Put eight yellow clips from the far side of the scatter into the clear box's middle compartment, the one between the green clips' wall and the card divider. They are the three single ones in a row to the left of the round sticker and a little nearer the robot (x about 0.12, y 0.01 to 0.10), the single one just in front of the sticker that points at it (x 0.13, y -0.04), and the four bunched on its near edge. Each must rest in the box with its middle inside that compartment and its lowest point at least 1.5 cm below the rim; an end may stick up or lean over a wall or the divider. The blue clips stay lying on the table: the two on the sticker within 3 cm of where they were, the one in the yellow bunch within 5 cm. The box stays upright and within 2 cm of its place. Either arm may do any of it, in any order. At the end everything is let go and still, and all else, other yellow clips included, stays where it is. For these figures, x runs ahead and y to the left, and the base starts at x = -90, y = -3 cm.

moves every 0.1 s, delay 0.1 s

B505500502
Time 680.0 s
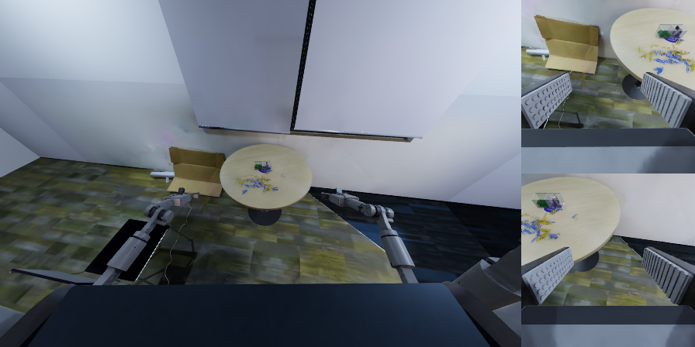C545 R604681390499566575600499502081e609631255 L390681390502565576600497500081e385630254 E500545

R499498501 L503499501 B510500506
R499498501 L504499501 B515500508
R499499501 L504499501 B518500508
R499499501 L504499501 B518500510
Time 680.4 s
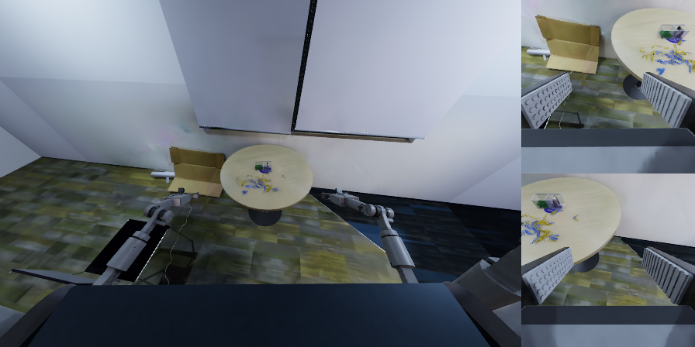C544 R609678394499566575600499502081e614627258 L395677393502565576600497500081e391627256 E500545

R499499501 L504499501 B518500510
L502499501 B518500510
B518500510
B518500510
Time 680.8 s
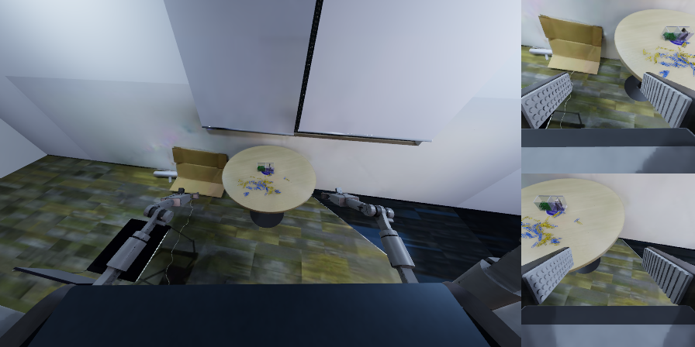C544 R608680393497566575600499505081e616629257 L394679388500565576600497502081e393629251 E500545

B518500510
B518501510
B518501510
B518501510
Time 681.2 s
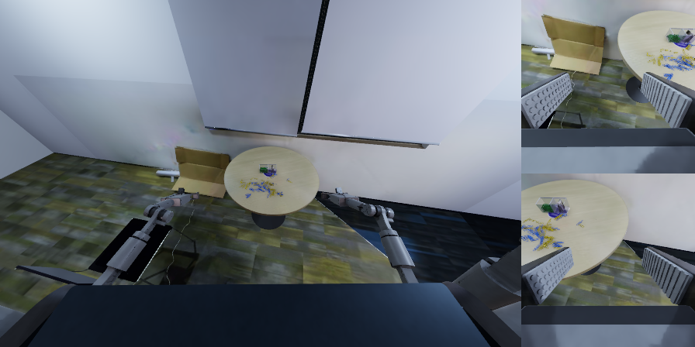C544 R604683390499566575600499502081e608632254 L390682390502565576600497499081e385632253 E500545

B518501510
B518501510
B519501510
B519501510
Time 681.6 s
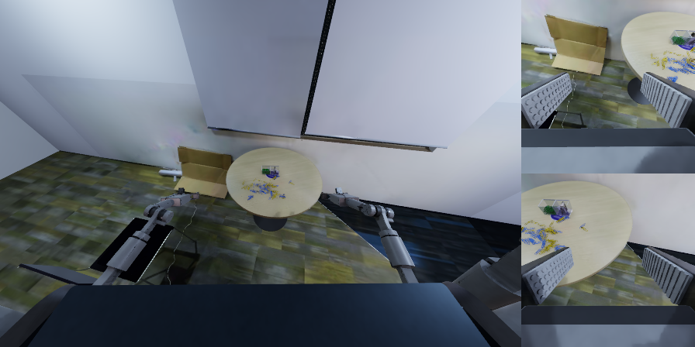C545 R606681393499566575600499501081e610631257 L392681395503565576600497499081e386630258 E500545

B519501510
B518501510
B518501510
B518501510
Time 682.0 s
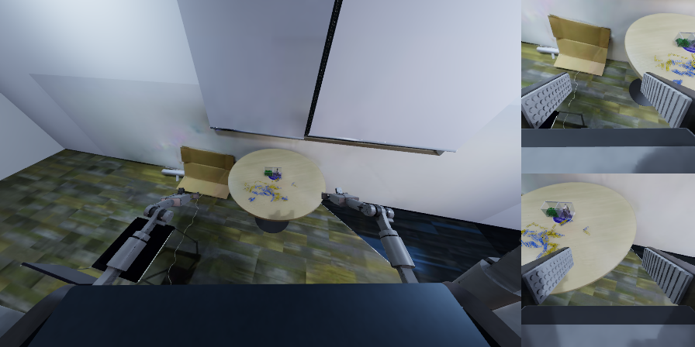C545 R604682393499566575600499502081e609632257 L390682392502565576600497500081e386631255 E500545

B518501510
B518501510
B518501510
B518501510
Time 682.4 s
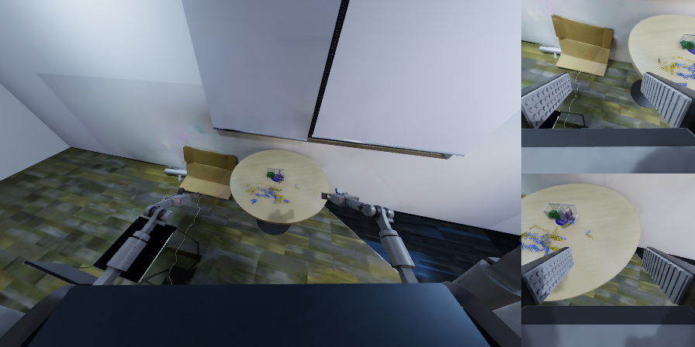C545 R603683390498566575600499503081e609632254 L389682388502565576600497500081e386632251 E500545

B519501510
B519501510
B519501510
B518501510
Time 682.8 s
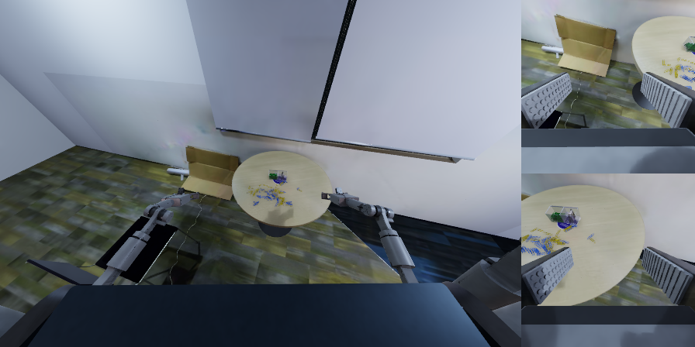C545 R606686388499566575600499502081e611635252 L393685389503565576600497499081e387634252 E500545

B518501511
B518501510
B518501510
B519501510
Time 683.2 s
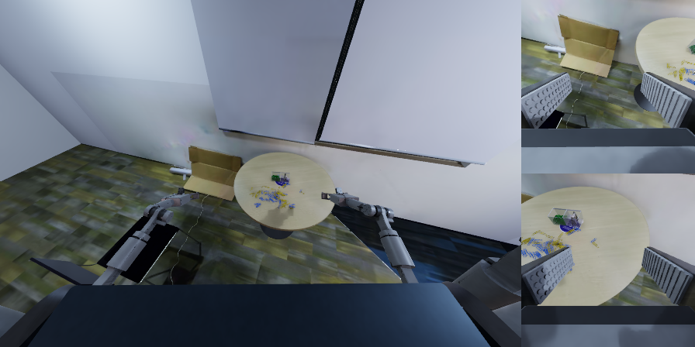C545 R605684389499566575600499502081e609634253 L391684390503565576600497499081e385633254 E500545

B519501510
B519501510
B518501510
B518501510
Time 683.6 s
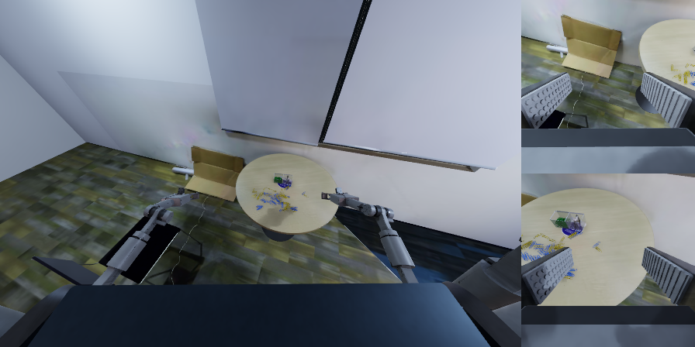C545 R606688391499566575600499502081e610637255 L392687392503565576600497499081e386637255 E500545

B518501510
B518501510
B518501510
B518501510
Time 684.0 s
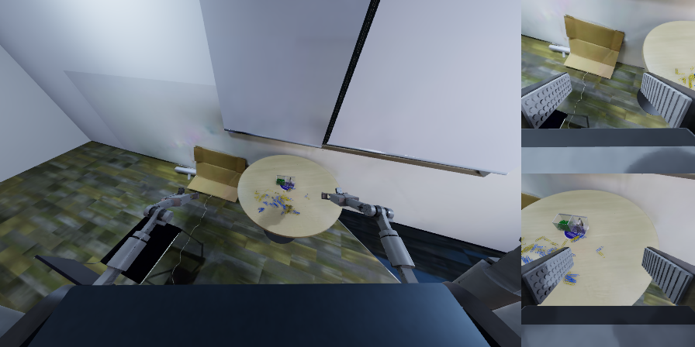C545 R605681391499566575600499502081e610631255 L391680392502565576600497499081e386630255 E500545

B518501510
B519501510
B519500510
B519500510
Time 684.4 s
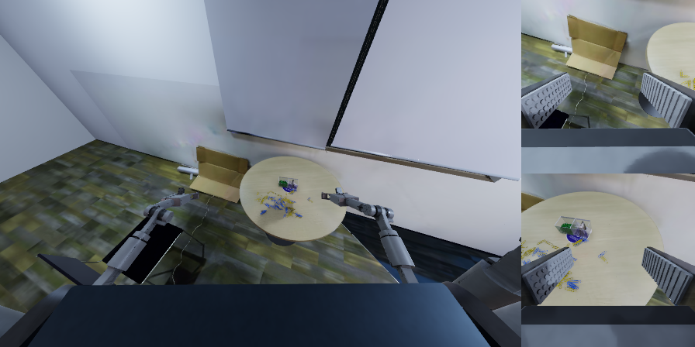C545 R605683393499566575600499502081e609632257 L391682394503565576600497499081e386632257 E500545

B519501510
B518501510
B518501510
B518501510
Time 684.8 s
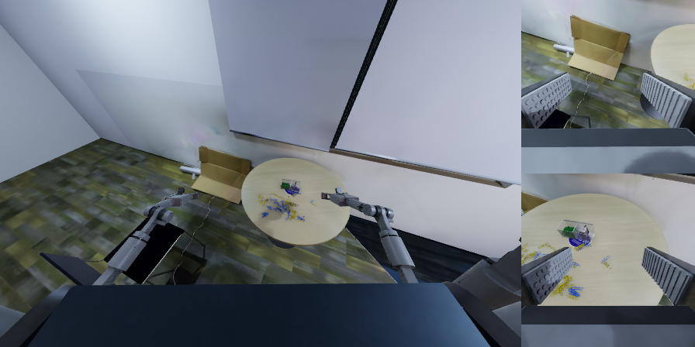C545 R604682390498566575600499503081e609632254 L390682390502565576600497500081e385631253 E500545

B518501510
B519501511
B519501511
B519501510
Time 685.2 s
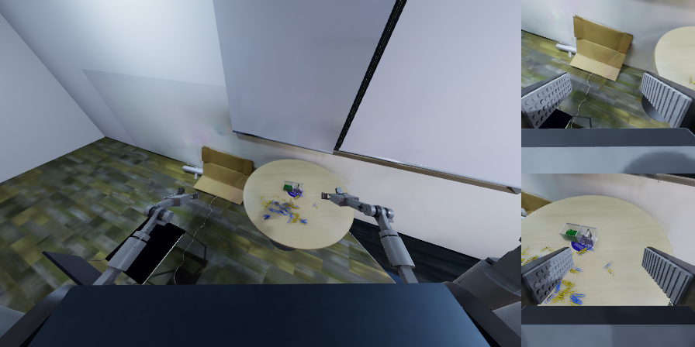C544 R607680391499566575600499502081e612630255 L393680391502565576600497500081e388629254 E500545

B518501510
B518501510
B518501510
B518501510
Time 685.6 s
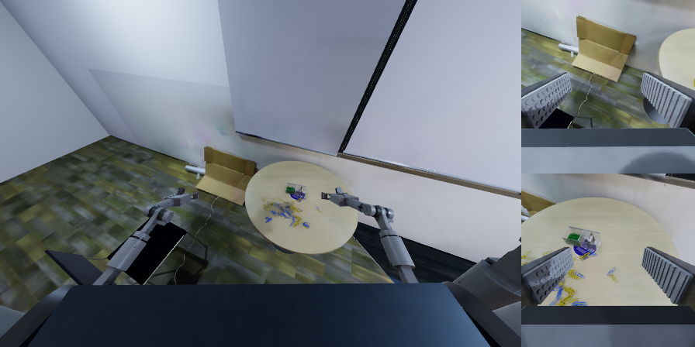C544 R604680392499566575600499502081e609630256 L390680392502565576600497499081e385629255 E500545

B519500510
B519500510
B519500510
B518501510
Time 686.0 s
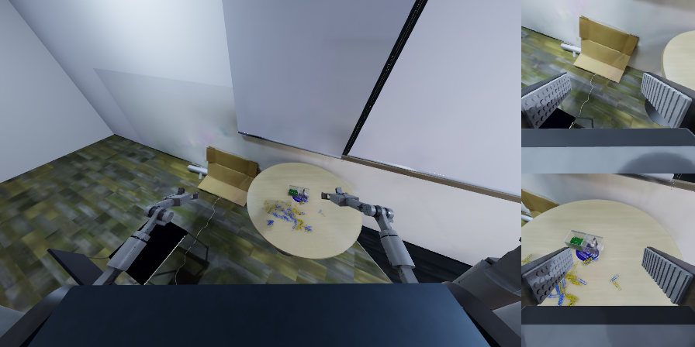C545 R607684394499566575600499502081e612633258 L393683394502565576600497499081e388632257 E500545

B518501510
B518501510
B518501510
B519501510
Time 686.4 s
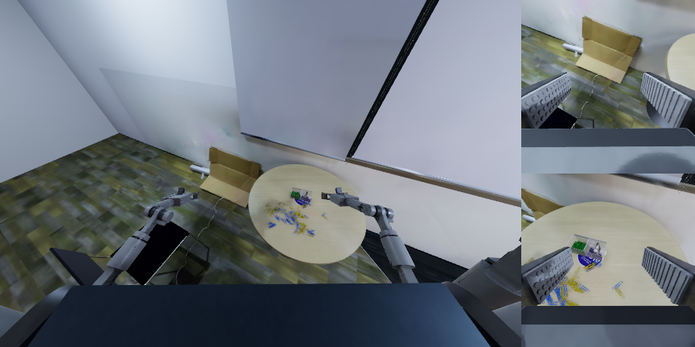C545 R606682387499566575600499502081e611631251 L392681387503565576600497499081e387630251 E500545

B519501510
B519501510
B519501510
B518501510
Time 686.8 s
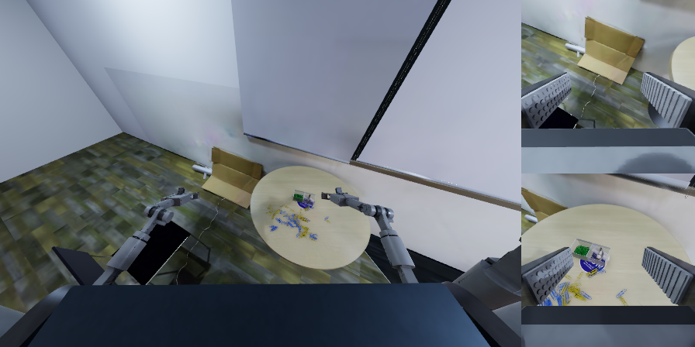C545 R604678392498566575600499503081e610627256 L390677390502565576600497500081e386627253 E500545

B518500510
B518500510
B518500510
B519501510
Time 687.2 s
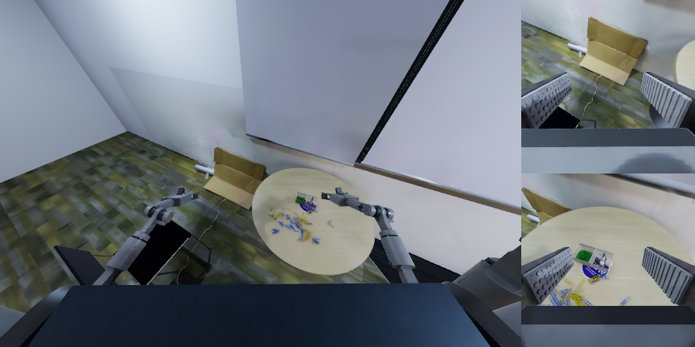C545 R603682391498566575600499503081e609631255 L389681389502565576600497500081e385630253 E500545

B519501510
B519501511
B518501510
B518501510
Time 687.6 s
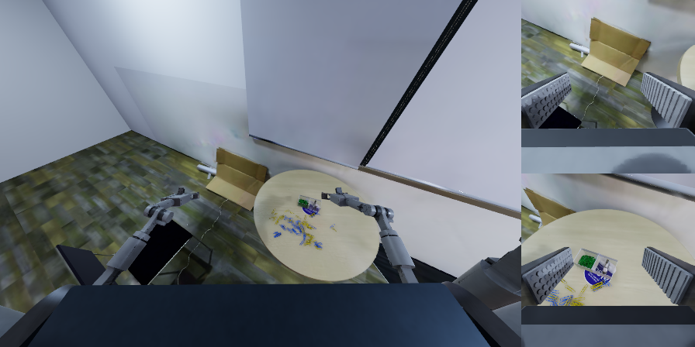C545 R606683391498566575600499503081e612632255 L392682389501565576600497501081e389631252 E500545

B518501510
B519501510
B519500510
B519500510
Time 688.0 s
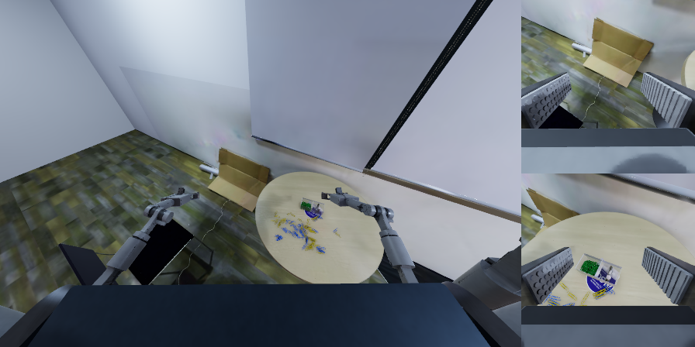C544 R607680394498566575600499503081e613630258 L393679392502565576600497500081e389629256 E500545

B519500510
B518501510
B518501510
B518501511
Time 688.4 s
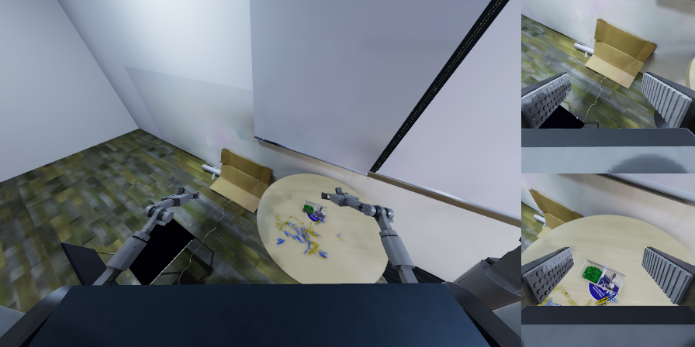C545 R603683391498566575600499504081e610632255 L390682388501565576600497501081e386632251 E500545

B519501511
B519501510
B519501510
B519500510
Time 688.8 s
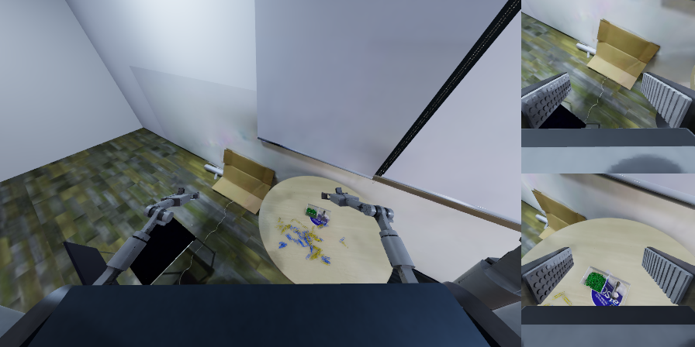C545 R605683391499566575600499502081e609632255 L391682392503565576600497499081e386632255 E500545

B518500510
B518500510
B518501510
B518501510
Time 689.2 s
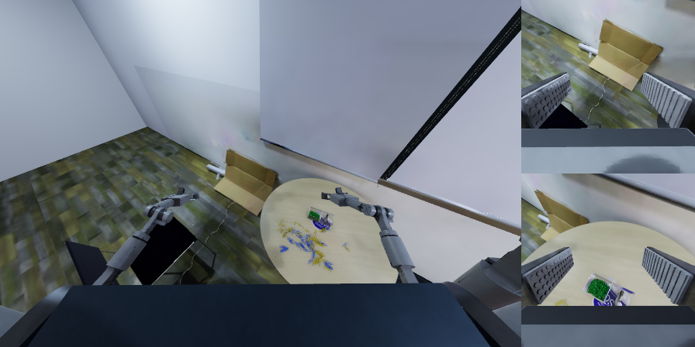C544 R604680393498566575600499503081e609630258 L390680393502565576600497500081e385629256 E500545

B519501510
B519501510
B519500510
B519500510
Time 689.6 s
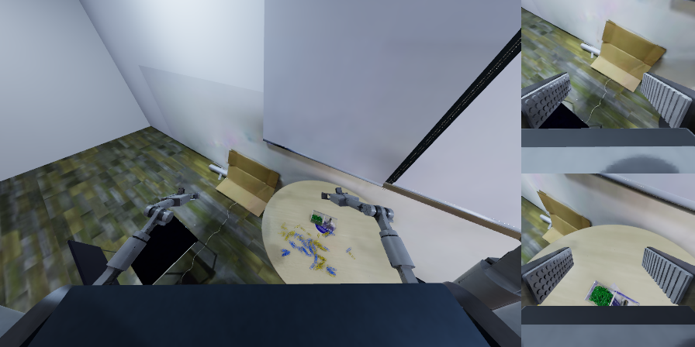C545 R606684389498566575600499503081e611633253 L392683388502565576600497500081e388633251 E500545

B519500510
B518501510
B518501510
B518501510
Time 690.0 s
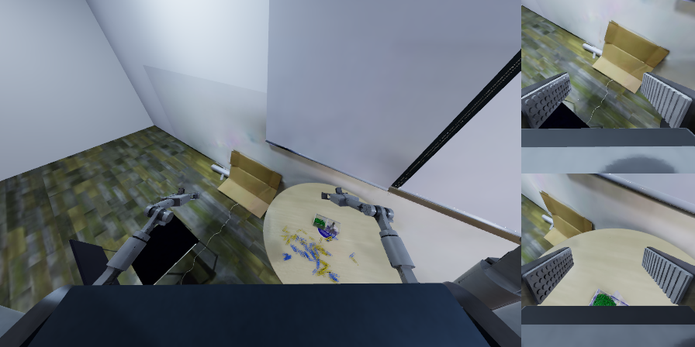C545 R605681394498566575600499503081e611631258 L391681392502565576600497500081e387630255 E500545

B519500511
B514500508
B509500505
hold
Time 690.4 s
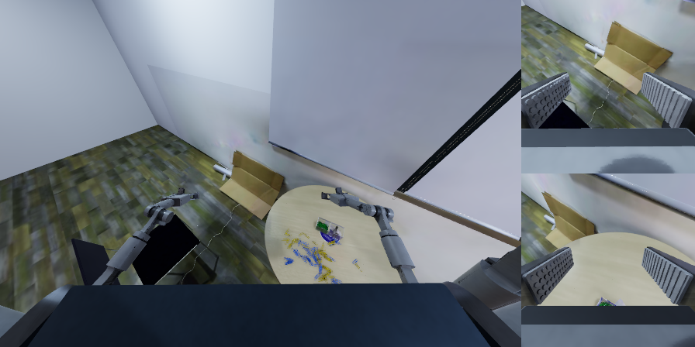C544 R605682392499566575600499502081e609631255 L391681393503565576600497499081e385631256 E500545

hold
hold
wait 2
R497500493497502501500
R495502486495504501500
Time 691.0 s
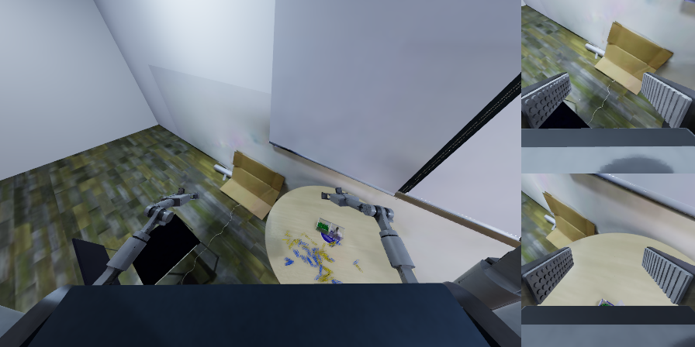C544 R605682390500567574600500500081e606632254 L392681393503565576600497499081e385631256 E500545

R490503474491509502500
R486505463487512504500e472502495
R483505457485514505500e477500498
R483506451482515504500
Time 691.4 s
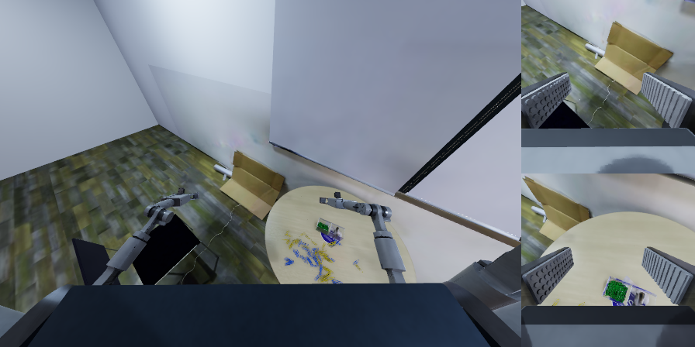C544 R602685374509580560598502482081e595632253 L392681392503565576600497499081e385631256 E500545

R480506448481516506500
R479506449482516506500e479498506
R483507454484515504500e494499506
R486505460486512503500
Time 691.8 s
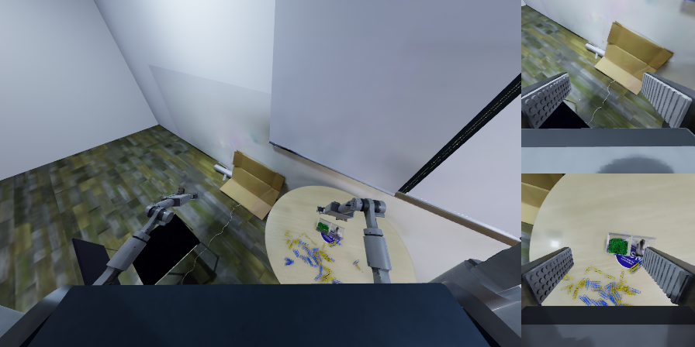C544 R593689351513594532591502458081e585632254 L392681393503565576600497499081e385631256 E500545

R490503473490509503500
R492502482493506502500e509500506
R496501492497503501500e515501503
hold
